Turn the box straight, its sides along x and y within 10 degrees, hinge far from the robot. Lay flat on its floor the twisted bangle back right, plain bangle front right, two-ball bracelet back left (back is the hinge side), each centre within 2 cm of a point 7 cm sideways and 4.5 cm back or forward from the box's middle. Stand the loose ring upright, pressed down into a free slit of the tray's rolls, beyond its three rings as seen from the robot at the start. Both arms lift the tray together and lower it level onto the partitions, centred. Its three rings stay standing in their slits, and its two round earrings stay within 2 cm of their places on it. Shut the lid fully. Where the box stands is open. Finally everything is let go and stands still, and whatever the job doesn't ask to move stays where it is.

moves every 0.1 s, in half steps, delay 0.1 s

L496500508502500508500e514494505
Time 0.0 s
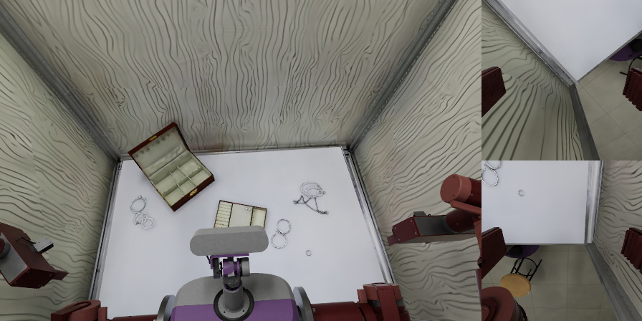C561 R612683292499600501600501505092e571598211 L373683279503600499578497437092e378605190

R500498506 L485500525502500532500e551478517
R500498506 L479498549505502560500e594462535
R500498504 L484494573510510579500e627458551
L501492594511524585500e647464562
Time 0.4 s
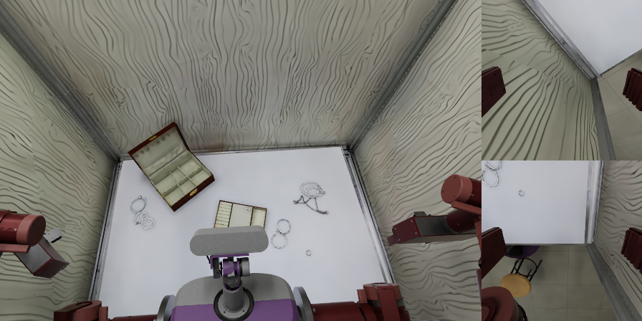C561 R612683292499600501600501505092e571598211 L370682287472596503573524436092e391601195

L526498604508536579500e648476570
L549510599502542566500e634490570
L554522577499538550500e607502556
L540520544498526530500e566506534
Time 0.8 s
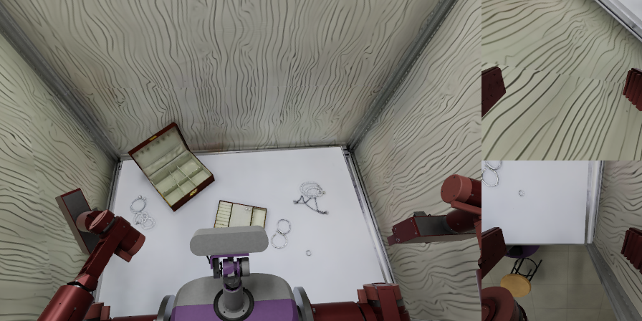C561 R612683292499600501600501505092e571598211 L377684309430568523531557424092e418596208

L515508513497510512500e527504512
hold
L496496500
L496496500
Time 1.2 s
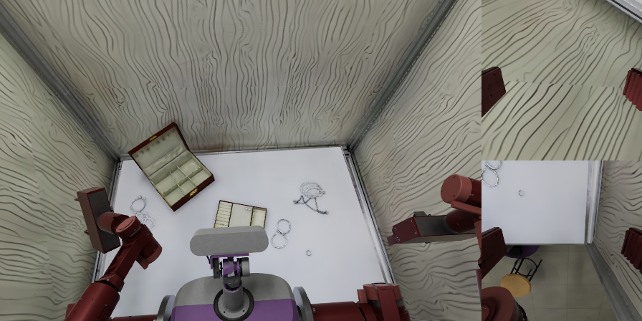C561 R612683292499600501600501505092e571598211 L381686313427562528520559421092e425596212

L498498498
L498498506502500500500e500500502
L496498528506504498500e491496512
L499500554510512497500e483490523
L500504578514518493500e474486533
L505510596515520491500e465484544
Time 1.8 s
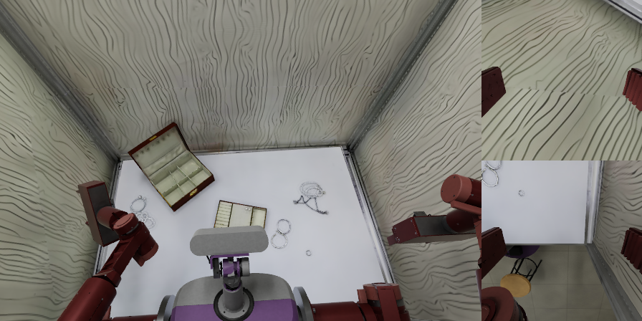C561 R612683292499600501600501505092e571598211 L381685321430561536516563424092e422595215

L512516607515524487500e459484556
L520526613515530483500e453486557
L530538608511532479500e448488563
L541552598507534476500e446492569
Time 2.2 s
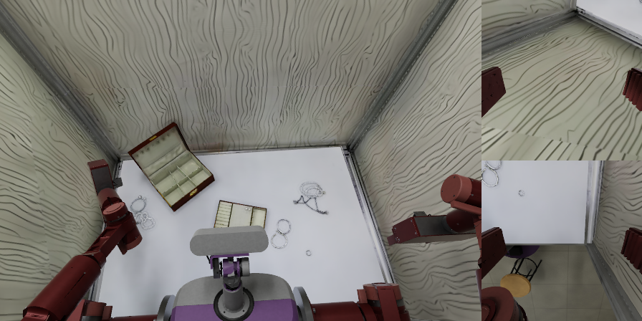C561 R612683292499600501600501505092e571598211 L385690345446563556509571430092e413592227

L549566583502534472500e444496573
L559580561496534470500e444500573
L560586539492532467500e446504571
L561590517486530467500e446508567
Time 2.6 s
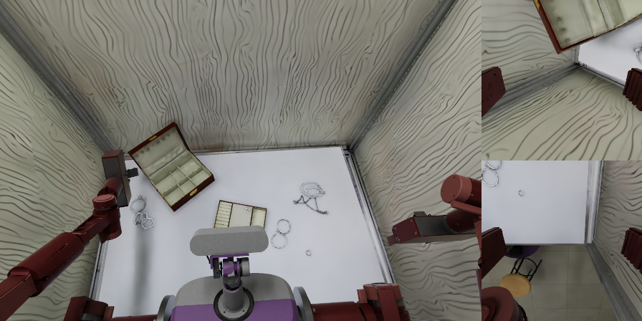C561 R612683292499600501600501505092e571598211 L397704362478571567506570428092e401591242

L558590495482526469500e450512563
L551584479479524473500e455514556
L544574468479518475500e465514546
L534560466481514479500e474512537
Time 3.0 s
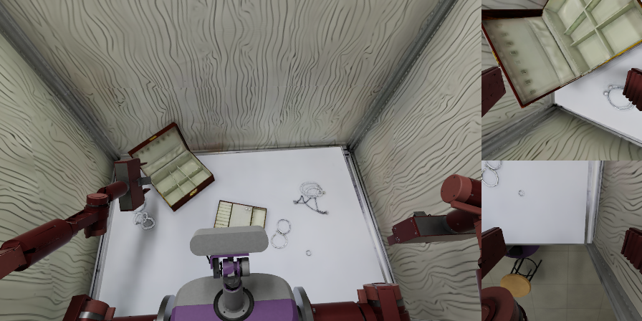C561 R612683292499600501600501505092e571598211 L409722359508581558507557418092e391593254

L524542469485510485500e472510527
L513524481492506492500e485506513
L502508494e496502506
L498502500
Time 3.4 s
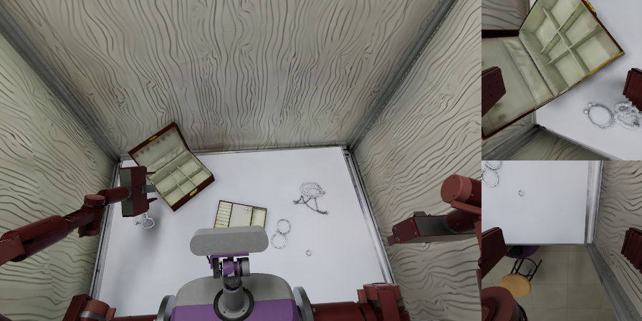C561 R612683292499600501600501505092e571598211 L414730355519585550506550413092e387595259

hold
hold
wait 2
L504500504e516498503
L515500515500506502500e519502513
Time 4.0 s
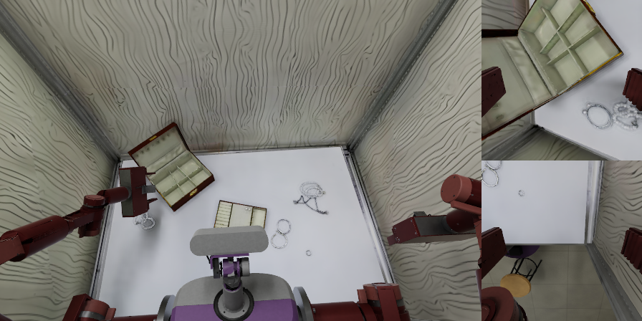C561 R612683292499600501600501505092e571598211 L414730355520585550506549413092e387595260

L528500528500516502500e515506527
L542504538498524502500e516512541
L554510541496528502500e521516553
L560518539494532506500e525522561
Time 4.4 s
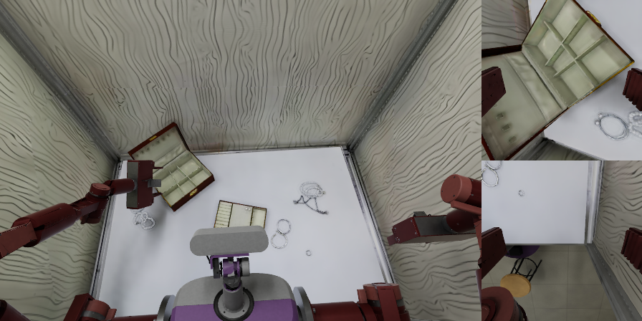C561 R612683292499600501600501505092e571598211 L421730361525585546494549413092e391597267

L564526538492534508500e526526568
L562536530487538509500e528534574
L557544521485538511500e530538574
L547554515483538517500e530544576
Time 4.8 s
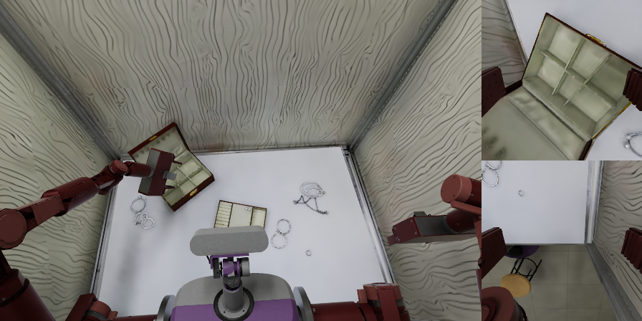C561 R612683292499600501600501505092e571598211 L434736369530590532469541414092e397603281

L536558508481534519500e530548574
L522558507481530521500e532550568
L508556508483526525500e530552564
L499550510485522525500e527550556
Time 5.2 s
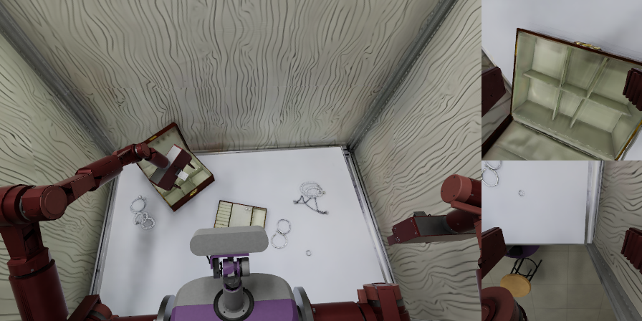C561 R612683292499600501600501505092e571598211 L440748371522597512444523420092e403613296

L493546512487518523500e525550549
L489538513491514522500e522544541
L487530511493510520500e518536531
L489520509495508514500e513528523
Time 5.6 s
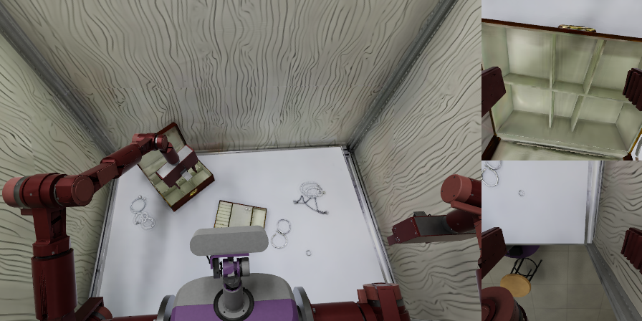C561 R612683292499600501600501505092e571598211 L438756374505600502432505427092e408623305

L494512506498504508500e507516512
L498504502e504506504
hold
hold
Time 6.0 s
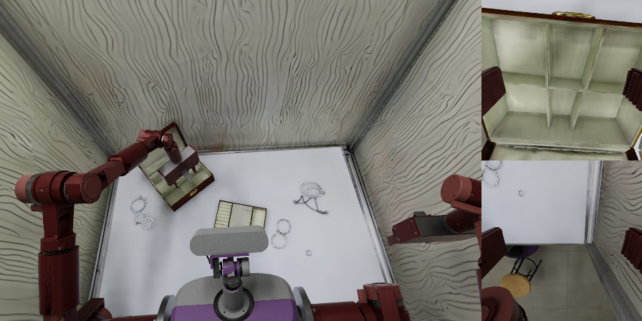C561 R612683292499600501600501505092e571598211 L437759375500600500430500428092e409626308

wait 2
L506512502500500500475
L510522505500500500475
L512524505500500500493
L508514502
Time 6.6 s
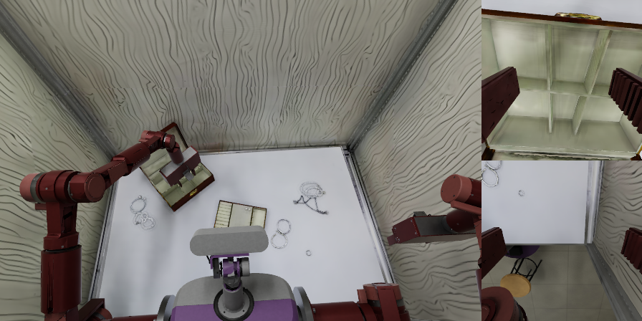C561 R612683292499600501600501505092e571598211 L438761375500600500430500428069e410628309

L506516500500502500460
L508522502500500500460
L510526505500500500481
L510526505500500500494
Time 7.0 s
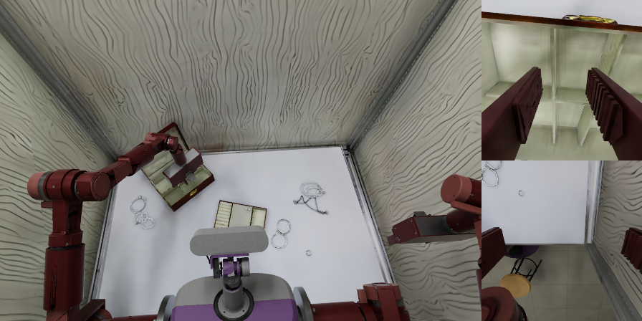C561 R612683292499600501600501505092e571598211 L440765376500600500430500429032e412630311

L510528503
L508524502
L504524500500500500487
L502528500500500500487
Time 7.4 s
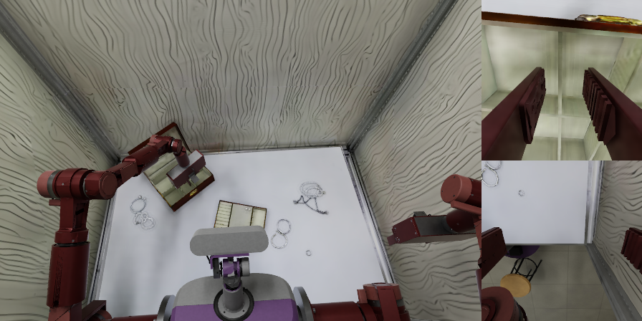C561 R612683292499600501600501505092e571598211 L442771376500600500430500429024e413634314

L502530500
L502526500
L500514500500500500483
L500504500500500500484
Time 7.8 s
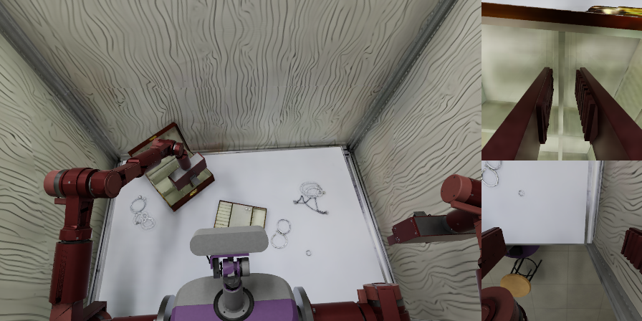C561 R612683292499600501600501505092e571598211 L443776377500600500430500429010e414637316

hold
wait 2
L501500488500504500497
L501500476500508500497
L499498474500510500497
